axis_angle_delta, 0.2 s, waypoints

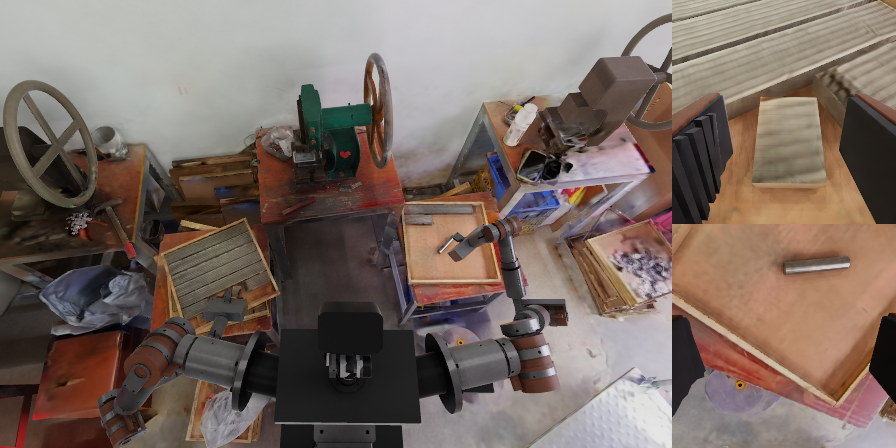R 453 -447 235, 26 1 -97, 62 -77 16, 72. L 324 444 60, 82 -2 -57, -2 -100 0, 46. Camera -127 24 1508, 47 0 -88, 1 -100 0

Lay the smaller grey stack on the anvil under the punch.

right position: 0.1 0.1 0.2; rotation: 0.16 -0.43 0.89 0.1
left position: 0.1 0.0 -0.9; rotation: -0.42 -0.91 0.02 0.2
